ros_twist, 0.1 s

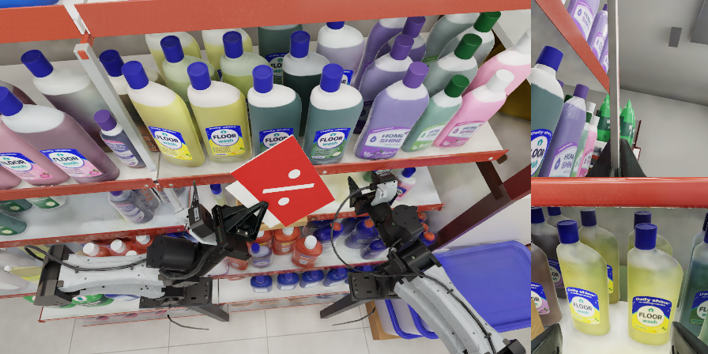R 249 -230 219, 97 23 -9, 24 -97 0, 64. L 70 48 475, 35 -68 64, -94 -22 27, 3. Camera -136 41 959, 48 -1 -88, -3 -100 -1

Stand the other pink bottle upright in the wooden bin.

right_twist: {linear: {x: 0.018, y: -0.148, z: -0.033}, angular: {x: -0.01, y: 0.02, z: -0.17}}
right_gripper: {position: 0.065}
left_twist: {linear: {x: 0.000, y: 0.000, z: 0.000}, angular: {x: 0.00, y: 0.00, z: 0.00}}
left_gripper: {position: 0.000}
